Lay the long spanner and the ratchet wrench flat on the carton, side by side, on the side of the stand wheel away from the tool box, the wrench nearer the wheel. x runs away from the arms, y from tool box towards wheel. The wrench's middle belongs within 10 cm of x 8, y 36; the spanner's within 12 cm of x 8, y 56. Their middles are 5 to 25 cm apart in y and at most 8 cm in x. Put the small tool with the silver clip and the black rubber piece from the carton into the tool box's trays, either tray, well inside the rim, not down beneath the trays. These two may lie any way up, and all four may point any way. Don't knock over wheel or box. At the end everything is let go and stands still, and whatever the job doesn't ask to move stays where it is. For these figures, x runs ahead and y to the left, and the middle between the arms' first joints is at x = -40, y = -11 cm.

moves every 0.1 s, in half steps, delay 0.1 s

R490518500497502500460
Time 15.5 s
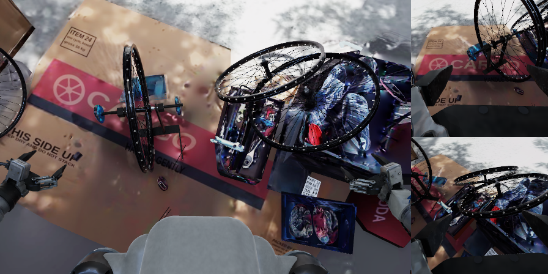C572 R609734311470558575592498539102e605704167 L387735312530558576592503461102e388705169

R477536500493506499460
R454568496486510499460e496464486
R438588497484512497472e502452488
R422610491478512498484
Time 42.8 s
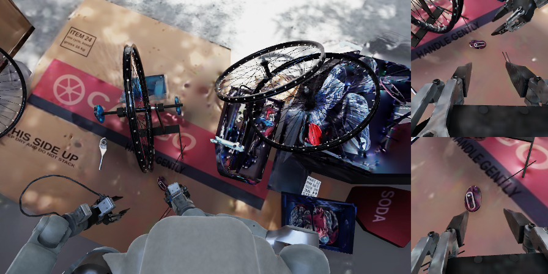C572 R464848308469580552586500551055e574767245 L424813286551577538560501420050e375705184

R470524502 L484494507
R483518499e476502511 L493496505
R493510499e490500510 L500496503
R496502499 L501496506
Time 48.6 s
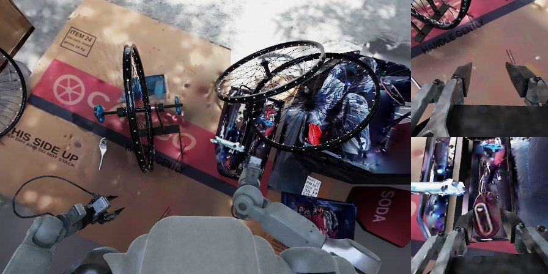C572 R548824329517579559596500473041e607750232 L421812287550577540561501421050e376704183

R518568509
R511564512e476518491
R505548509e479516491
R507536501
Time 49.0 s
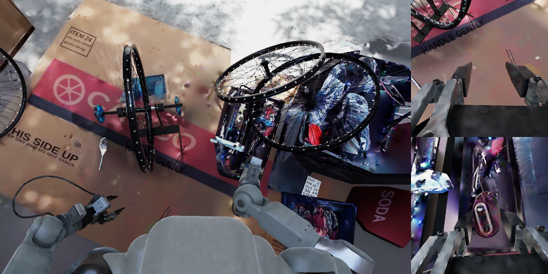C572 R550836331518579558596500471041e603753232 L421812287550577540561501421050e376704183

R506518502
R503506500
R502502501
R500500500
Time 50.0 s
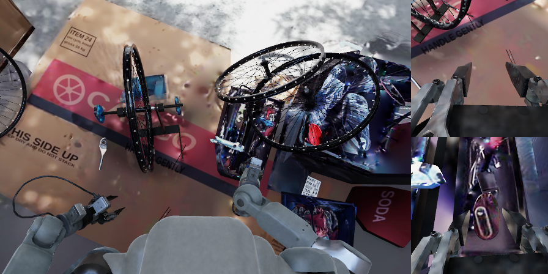C572 R551839332518580558595500470052e602753231 L421812287550577540561501421050e376704183

R498460490
R490426490500492500500
R482406488498484499500
R471418505496466499500e537468502
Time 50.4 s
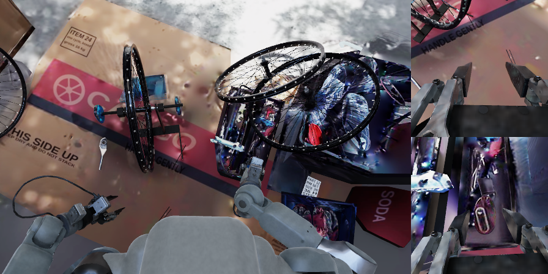C572 R550830329517580557596498474052e606751231 L421812287550577540561501421050e376704183

R464440520493450499500e543460519
R475462528493448497500
R475474534492446494500
R473486530492446494500
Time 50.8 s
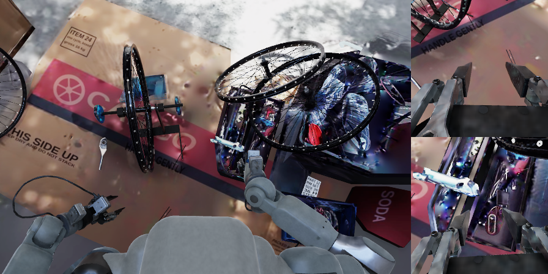C572 R543819333498583555600496509052e614742236 L421812287550577540561501421050e376704183

R477492532492448494500e536444573
R479498532491448492500e534432589
R482498535491446492500
R484498536492446491500
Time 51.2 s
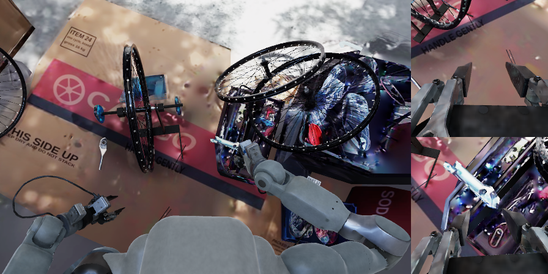C572 R535818338480587545588496548052e620731251 L421812287550577540561501421050e376704183

R488498537492446491500
R490498535492448491500
R491500537492452491500
R491500531493458492500
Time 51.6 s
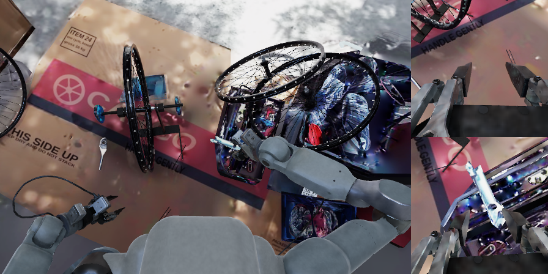C572 R530818344469591528562497578052e621714272 L421812287550577540561501421050e376704183

R493500528495466493500
R494500521495472496500e475454557
R495500519497478497500e476454552
R504502514499486494500
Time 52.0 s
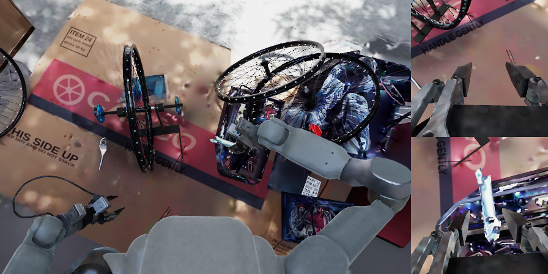C572 R526817348465592516541500591052e616707284 L421812287550577540561501421050e376704183

R504502508498492496500
hold
R505502504e495486509
R503502500e498486506
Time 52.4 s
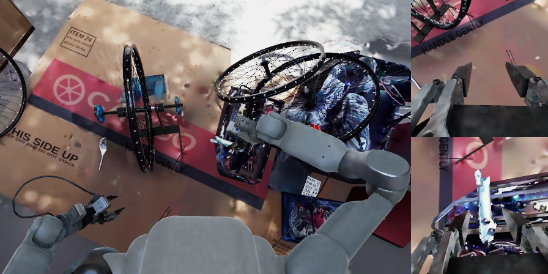C572 R526817350466593513536500593052e614704288 L421812287550577540561501421050e376704183

R504502501
hold
hold
hold
R501518498500500500491
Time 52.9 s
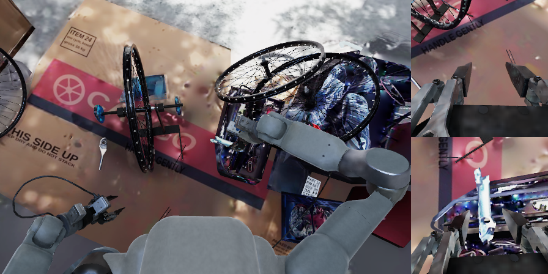C572 R526818350466593513536500593052e613703289 L421812287550577540561501421050e376704183

R501538498500500500491
R505552494500500500493
R505556494
R505544494e486504514
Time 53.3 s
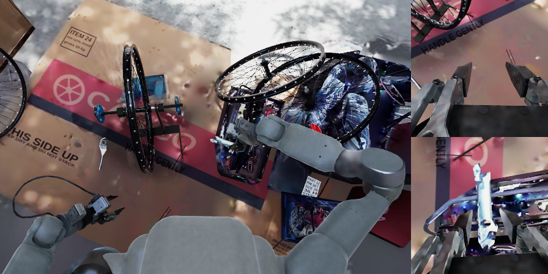C572 R526824350466593514536499593043e612705290 L421812287550577540561501421050e376704183

R504532495e486496517
R507514501
R504504501
hold
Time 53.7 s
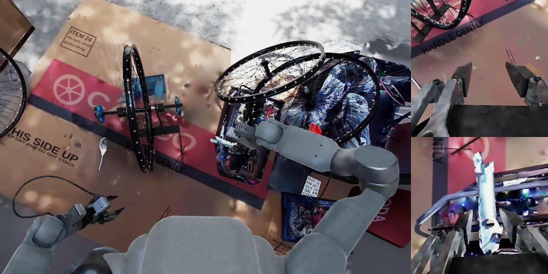C572 R527830349466593514536499593043e610706291 L421812287550577540561501421050e376704183

hold
hold
R500500500500502500460
R500500500500502500460
R500500497500500500469
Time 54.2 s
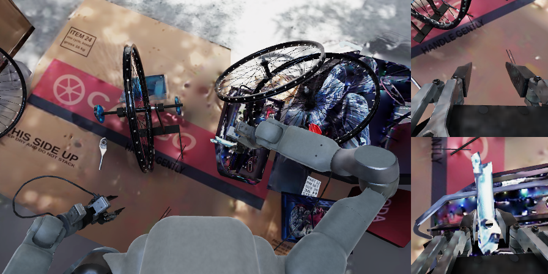C572 R527830349466593514536499593030e610705292 L421812287550577540561501421050e376704183

R500500497500500500474e494484511 L500498500
R500500500500500500474e492480514
R502498501498498499474
R500478500 L518500499500504500500
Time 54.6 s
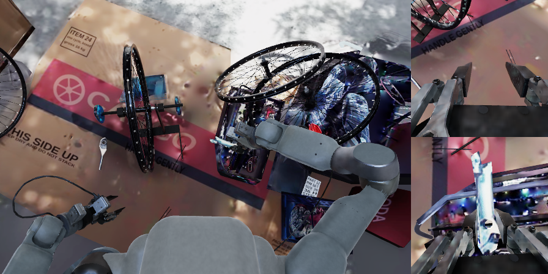C572 R526830349466593513536500593027e610703293 L421812287550577540561501421050e375704183

R502458501 L538502500500510500500
R487452462502494501490 L560500499501516498500
R476458424502488501490 L567500500501518498500
R467478384499482502490 L571500498500518500500
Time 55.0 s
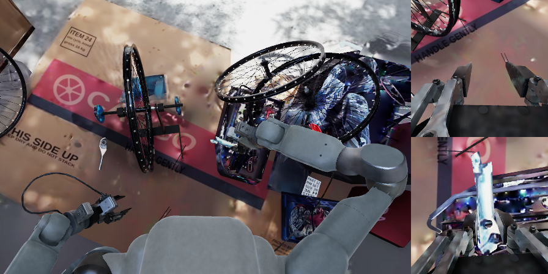C572 R526823345467593513534499594027e612700291 L429813287553577536555501416050e374705186

R467492371499480502490e518482484 L572498499500520500500
R467502363496478502490e513490487 L572498499501520498500
R465504364496478502490 L570498500500518500500
R463508370496480502490 L571500498500518500500
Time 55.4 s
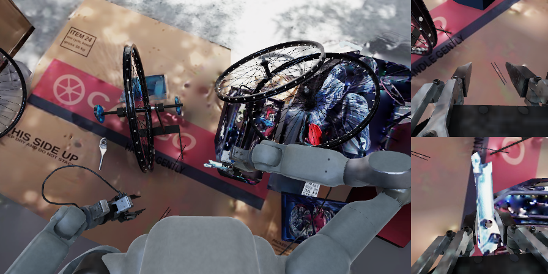C572 R520821321465593509520498598027e616699287 L443813286557577529543501410050e370709194

R460514368496480502490 L572498499501520498500
R463516383497484500490 L570498500501520498500
R464518392494484501490 L570498500500520500500
R469516414494486501490 L571498498500520500500
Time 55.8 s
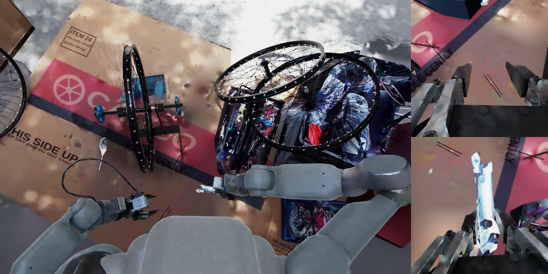C572 R512823299464593505507498600027e615702286 L457813286560577521531501405050e369714203

R477516430497490500490 L572498499501518498500
R483512451498494499490e472496531 L571498501500518497500
R490510458496496499490e470486537 L572498499500518497500
R499504482 L567498503501518498500
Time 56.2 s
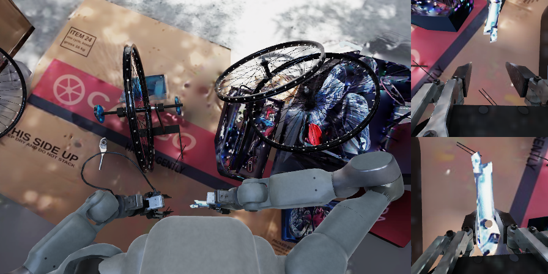C572 R506826288463593502501499600027e611706290 L471813285563577512518501402050e371725210

R508504491 L568500498500518500500
R505502494 L561500500500516500500
R505502494e478472531 L558498501500516500500
R505502494e473466537 L537502502500510500500
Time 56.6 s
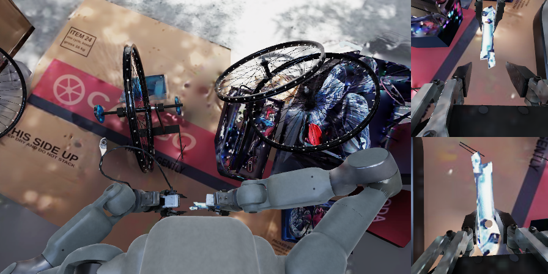C572 R506826286463593501500499600027e610704292 L484813285564577504505501400050e376735217

R508502499 L524500502501506498500
L507504501
hold
hold
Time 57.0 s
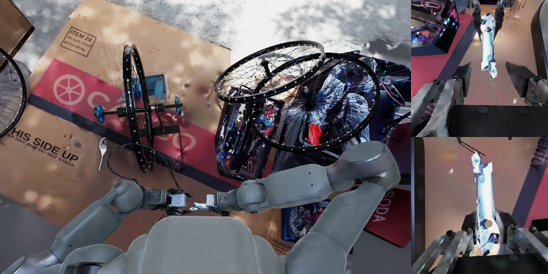C572 R507826286463593500500500600027e607701295 L488813285565576502502502400050e378739220

hold
hold
hold
hold
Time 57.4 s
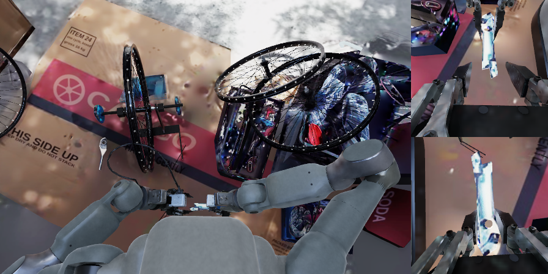C572 R507827286464593500500500600027e607701296 L488813285565576502501502400050e378739221

hold
L514518498
L528536497499502502500
L538546494
L537550496
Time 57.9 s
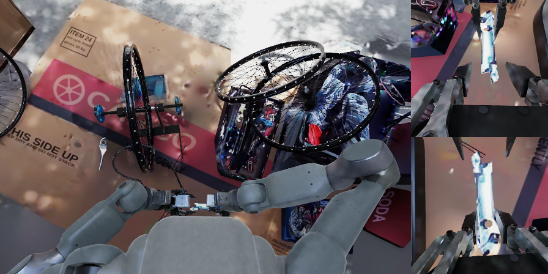C572 R507827286463593500500500600027e606700296 L492818285564577501500502400050e381743221

L528540497497502500500
L520528498
L507514503
L503506500
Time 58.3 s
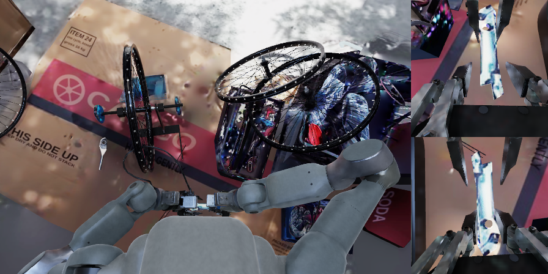C572 R507827286463593500500500600027e606700296 L497825284564577500499500400050e386748223

hold
hold
hold
L499500502502500501460
L500498500502500501460
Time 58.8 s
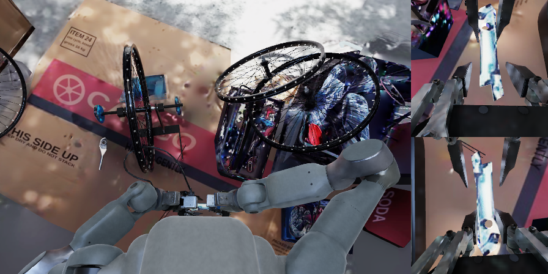C572 R507827286463593500500500600027e606700296 L497825284564577500499500400045e387748223

L501498498500500500461
L500498500501500498474
L500498500501500498474
L500498500500500500474
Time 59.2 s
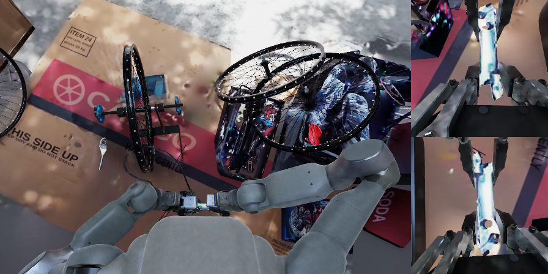C572 R507826286463593501500500600027e606700296 L497825284564577500499501400027e387748223

hold
hold
hold
R500500500500500500540
R500500500500500500540
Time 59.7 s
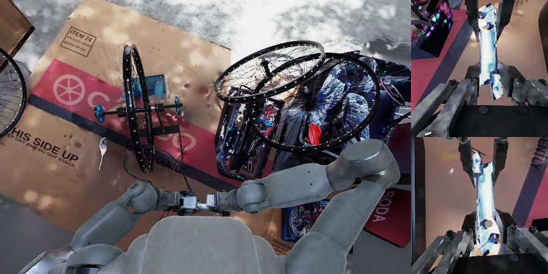C572 R507826286463593500500500600029e606700296 L497825284564577500499501400027e386748223

R500498500500500500540e485484516
R500498500500500500540e480480522
R509482502501498498537 L477504500500494500490
R516466500500500500526 L454506499500488500490
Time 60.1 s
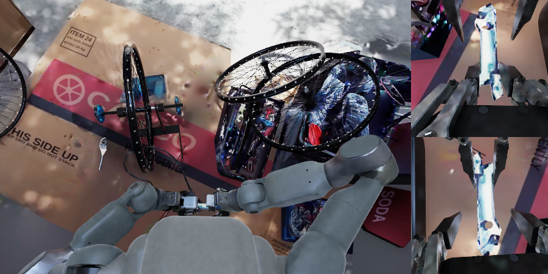C572 R507826286464593500500500600083e605697298 L497825285564577501500501400027e386747222

R533440501500500500511 L414512495499478502490
R548426500e543412468 L390512496499472502490
R554428503e545408459 L369516494499468502490
R559436504 L364516496499466502490
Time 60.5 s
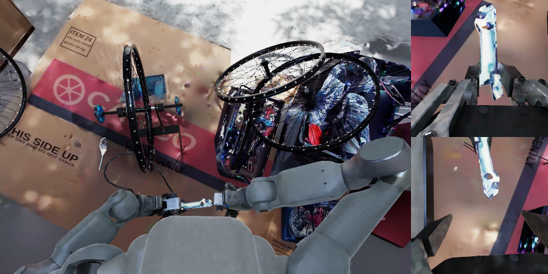C572 R515814286464593500499500600101e612686292 L480826285564576512517501401027e378737212

R554450503 L359522497497466503490e477424433
R543460504 L356522500497466503490e487436436
R532472502 L354524506500464503490
R522480502 L353526510499464504490
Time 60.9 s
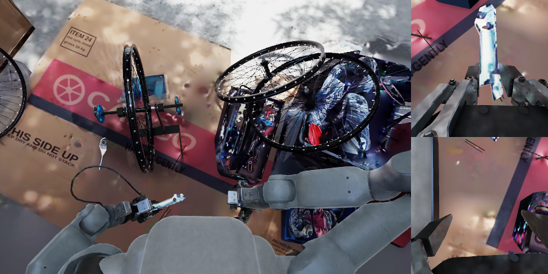C572 R525805286464593500499500600101e621675282 L453828286559576527540501409027e373722200

R509490502e493470502 L355526512497464503490
R502496501e485474516 L357524518499464502490
L358528524499464502490
L358530530499464504490
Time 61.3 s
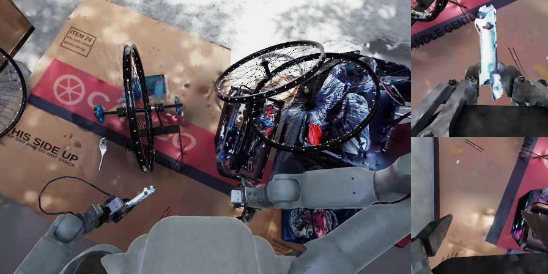C572 R527803286464593500499500600101e621671281 L425832290551576541562500422027e374717193

L362530541499462504490
L367528550499462502490
Re485482516 L372528561499462502490
Re485482516 L373530565500464503490e519554521
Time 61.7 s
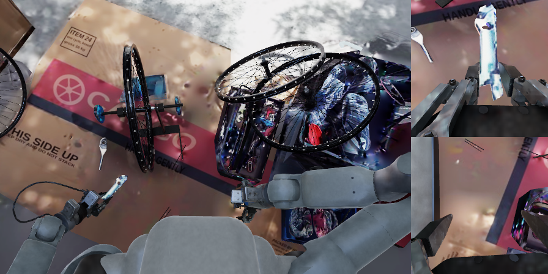C572 R527803286464593500500500600101e621670281 L399838299538577552581500441027e376721193

L381530571502464501490e522560530
L383532578500462500490
L386532581500464500490
L389532580500464500490
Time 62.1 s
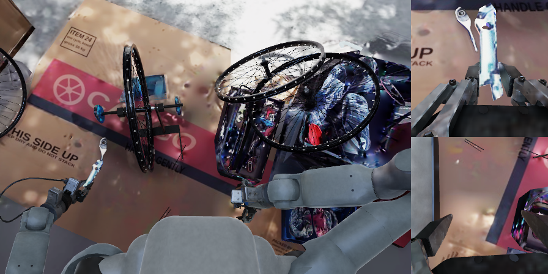C572 R527803286464593500500500600101e619668283 L376843314523577560593501463027e380732200

Re487486513 L391532579500464500490
Re487486513 L392532580500464500490
L401530572499468502490
L412528565500470500490
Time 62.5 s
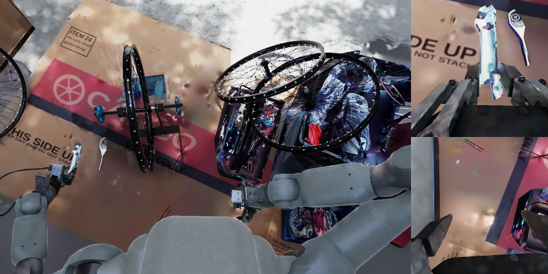C572 R527803286464593500500500600101e618667284 L354849330508577564599501487027e382742215

L433534549500476500490
L448540533499482502490
L469546516498490499490
L481548508498494499490
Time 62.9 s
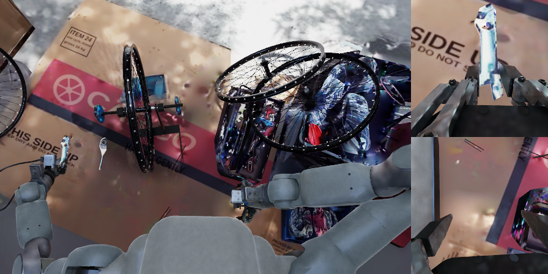C572 R527803286464593500500500600101e618667284 L342856340498576565600501501027e386748229

Re491490508 L491546498
Re490490510 L498538496
L498522496
L498510496
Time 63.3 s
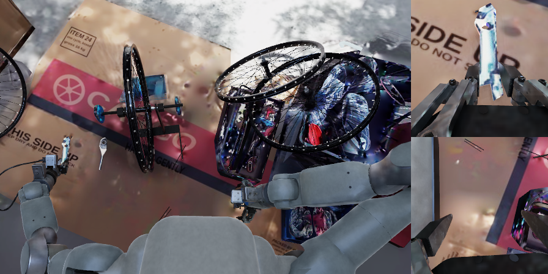C572 R527803286464593500500500600101e617666285 L341863341497577564600501503027e388750238

L500504497
L501502496
L501502496
hold
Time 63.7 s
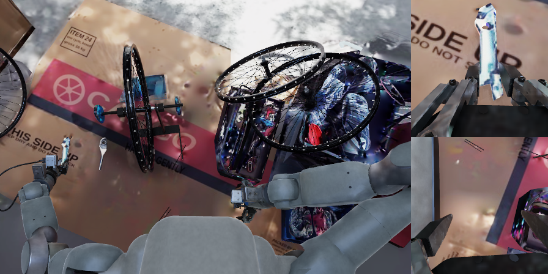C572 R527803286464593500500500600101e617666285 L340863341497577564600501504027e388750239

hold
hold
L500500500500500500540
L500500500500500500540
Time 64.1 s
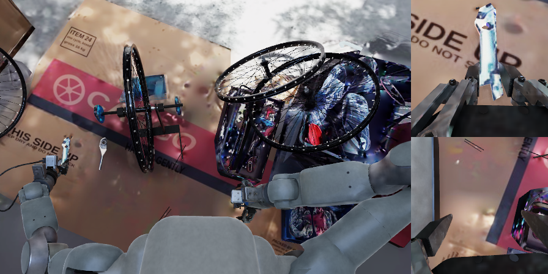C572 R527803286464593500500500600101e616666286 L340863341497577564600501504029e388750238

L500500500500500500540
L500500500500500500540
L501480496500500500537
L501460493500500500526
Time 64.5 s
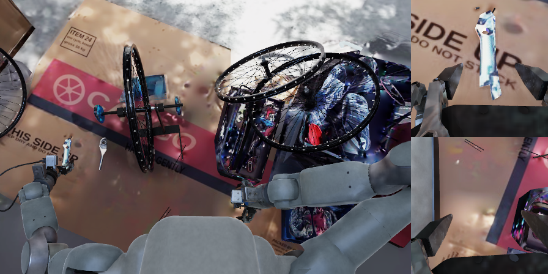C572 R527803286464593500500500600101e616666286 L341863340497577564600501504083e388750237

L504424485502500501511
L514400483
L532388479
L542382483
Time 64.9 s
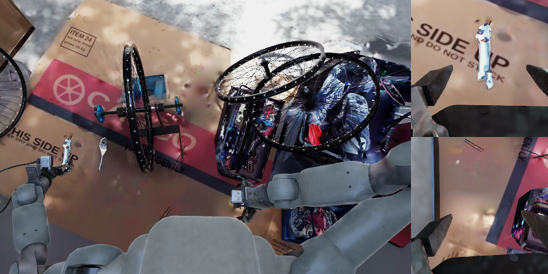C572 R527803286464593500500500600101e616666286 L342848336496577563600500505101e384745222

L545394482
L539406483
L533426485
L526438490
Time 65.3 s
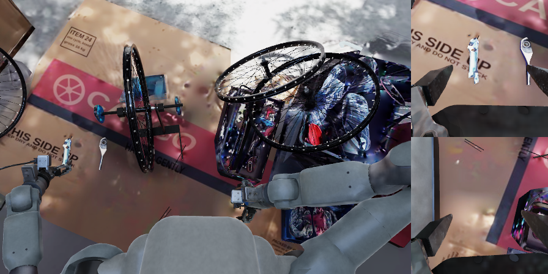C572 R527803286464593500500500600101e616666286 L350829332497577564600500504101e381738206

L518458494
L512472494
L505488497e491482492
L501496498e488486498
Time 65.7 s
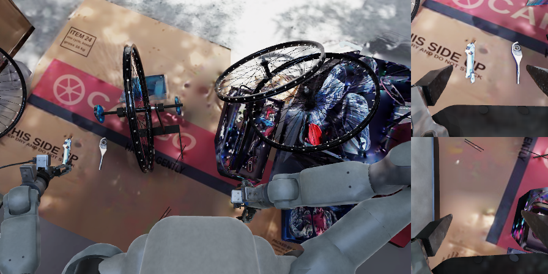C572 R527803286464593500500500600101e616666286 L353821331497577564600501504101e381735201

hold
hold
hold
hold
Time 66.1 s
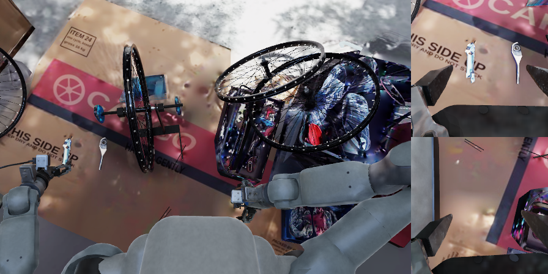C572 R527803286464593500500500600101e616666286 L353821330497577564600501504101e380733201

hold
hold
hold
hold
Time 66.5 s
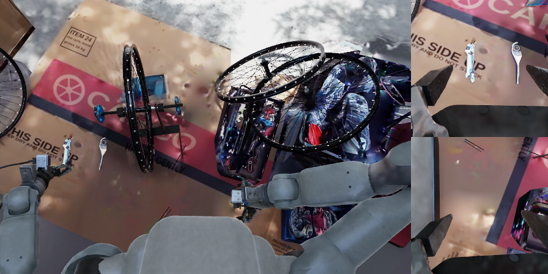C572 R527803286464593500500500600101e616666286 L353821330497577564600501504101e380733201

hold
hold
hold
hold
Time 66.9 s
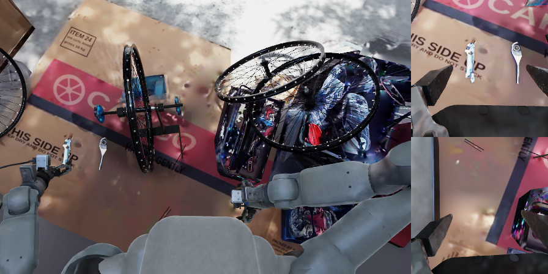C572 R527803286464593500500500600101e616666286 L353821330497577564600501504101e380733201

hold
hold
hold
hold
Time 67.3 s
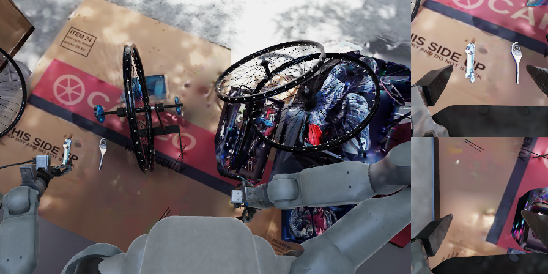C572 R527803286464593500500500600101e616666286 L353821330497577564600501504101e380733201

done
